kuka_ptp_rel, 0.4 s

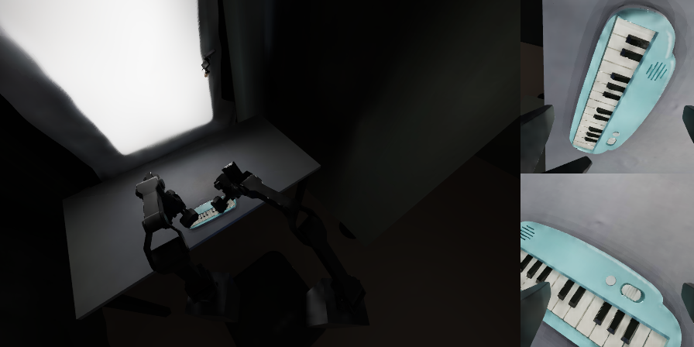R joints 49 137 118 -31 -16 -7, 365 248 84, 19 65 -73, 90 -42 -13, 86. L joints 35 92 70 -68 21 -108, 268 359 105, 21 -28 -94, 62 78 -9, 86. Camera -112 38 863, 62 4 -78, 5 -100 -1

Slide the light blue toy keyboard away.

R: PTP_REL {A1 -15.31, A2 -4.58, A3 -3.07, A4 -0.11, A5 0.14, A6 -0.15}
R: GRIP(86.0)
L: PTP_REL {A1 0.00, A2 0.02, A3 0.00, A4 0.02, A5 0.05, A6 0.00}
L: GRIP(86.0)
